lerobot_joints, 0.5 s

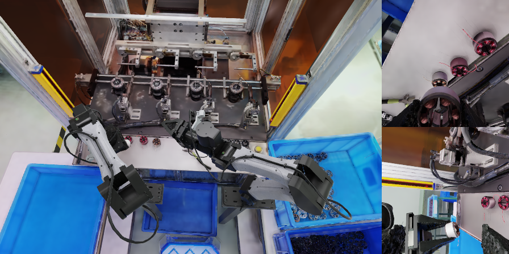R joints 59 63 29 21 -2 78, 193 98 329, 48 84 -24, 5 -30 -95, 67. L joints 39 61 53 -81 20 -85, 149 270 262, 22 -26 -94, 83 56 4, 35. Camera -196 6 1076, 47 1 -88, 4 -100 1
{"right_j1.pos": 58.6, "right_j2.pos": 63.5, "right_j3.pos": 29.3, "right_j4.pos": 20.5, "right_j5.pos": -2.3, "right_j6.pos": 78.2, "right_grip.pos": 72, "left_j1.pos": 39.1, "left_j2.pos": 60.7, "left_j3.pos": 53.0, "left_j4.pos": -81.2, "left_j5.pos": 20.3, "left_j6.pos": -85.4, "left_grip.pos": 37}

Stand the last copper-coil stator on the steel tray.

{"right_j1.pos": 53.1, "right_j2.pos": 57.2, "right_j3.pos": 21.3, "right_j4.pos": 36.6, "right_j5.pos": -10.1, "right_j6.pos": 87.5, "right_grip.pos": 73, "left_j1.pos": 24.3, "left_j2.pos": 58.8, "left_j3.pos": 60.2, "left_j4.pos": -81.9, "left_j5.pos": 34.1, "left_j6.pos": -94.3, "left_grip.pos": 25}
